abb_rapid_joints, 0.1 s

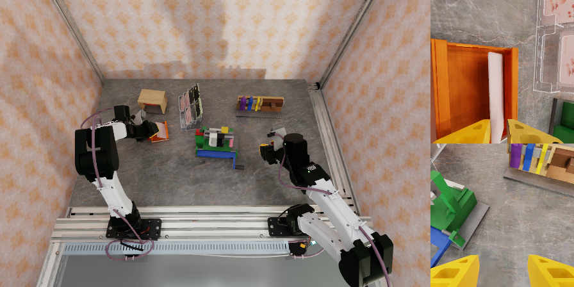R joints 18 47 32 -20 -2 0, 272 -207 172, 76 29 -58, 34 -94 -1, 38. L joints 13 109 60 -12 39 -20, 419 264 43, 46 -56 -69, 14 -72 68, 13. Camera -164 10 953, 49 -1 -87, -1 -100 1
T_ROB_R: MoveAbsJ [18.4,47.3,31.9,-20.0,-1.6,0.0], vmax, fine, tool0;
T_ROB_R: g_MoveTo 38.0;
T_ROB_L: MoveAbsJ [12.7,109.4,59.8,-11.7,39.2,-20.0], vmax, fine, tool0;
T_ROB_L: g_MoveTo 12.8;

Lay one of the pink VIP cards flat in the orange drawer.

T_ROB_R: g_MoveTo 37.3;
T_ROB_L: MoveAbsJ [15.1,109.1,61.3,-18.1,41.7,-16.3], vmax, fine, tool0;
T_ROB_L: g_MoveTo 12.0;
